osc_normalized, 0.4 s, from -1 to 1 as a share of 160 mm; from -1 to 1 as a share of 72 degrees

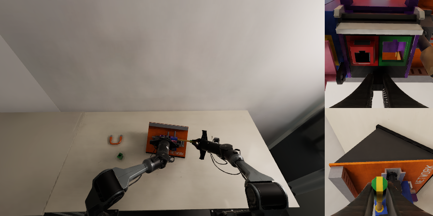R 377 -186 141, 58 49 -65, -78 11 -62, 16. L 392 -5 159, 83 -12 -54, 14 99 0, 12. Camera -52 34 926, 67 -2 -74, -1 -100 2

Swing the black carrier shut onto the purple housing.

[0.024, 0.143, 0.001, -0.007, 0.003, -0.006, 1.00, -0.001, 0.000, -0.002, 0.000, 0.000, 0.000, 0.80]
